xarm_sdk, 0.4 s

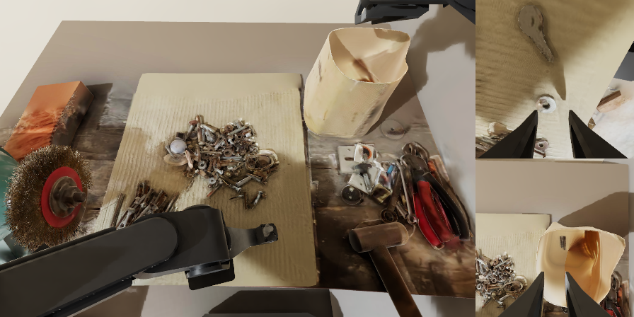R 698 -86 265, 44 1 -90, 2 -100 0, 22. L 390 149 28, -2 1 -100, -98 -21 1, 34. Camera 355 109 507, 42 -2 -91, 0 -100 1
right.set_servo_cartesian([697.9, -86.5, 265.1, -179.9, -26.2, 1.2])
right.set_gripper_position(189)
left.set_servo_cartesian([390.4, 149.4, 27.8, 179.3, 0.8, -77.7])
left.set_gripper_position(286)

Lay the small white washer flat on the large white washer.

right.set_servo_cartesian([697.9, -86.4, 265.2, -179.8, -26.2, 1.1])
right.set_gripper_position(194)
left.set_servo_cartesian([440.3, 152.0, 66.5, 178.8, 1.4, -77.8])
left.set_gripper_position(343)
